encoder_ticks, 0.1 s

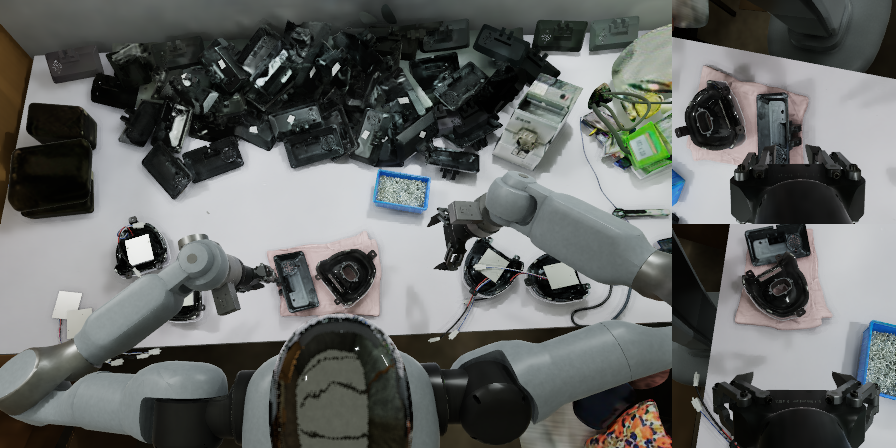R joints -119 -22 61 117 40 -20 -49, 336 -231 149, -1 37 -93, 100 3 0, 102. L joints 60 -23 -2 -134 29 -22 73, 278 156 104, 9 -33 -94, -23 91 -34, 40. Camera 0 0 1283, 34 -1 -94, -4 -100 -1
692,1795,2747,3376,2500,1817,1488,102,2731,1789,2027,521,2379,1803,2883,40

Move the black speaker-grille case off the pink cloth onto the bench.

692,1795,2747,3376,2500,1817,1488,102,2735,1770,2044,521,2410,1812,2884,40
